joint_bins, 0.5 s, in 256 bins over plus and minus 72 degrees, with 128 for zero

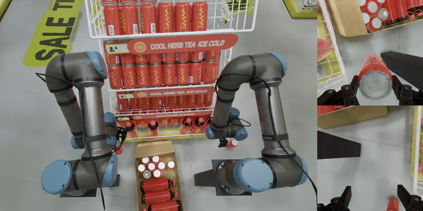R joints -84 -161 -134 5 95 -90, 247 -441 347, -35 8 -93, 94 10 -34, 87. L joints -82 -158 -145 18 95 106, 223 277 396, -28 3 -96, -95 15 28, 64. Camera -28 -9 1564, 42 -1 -91, -1 -100 0

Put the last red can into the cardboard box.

96 111 148 144 116 128 254 83 124 141 129 112 139 131
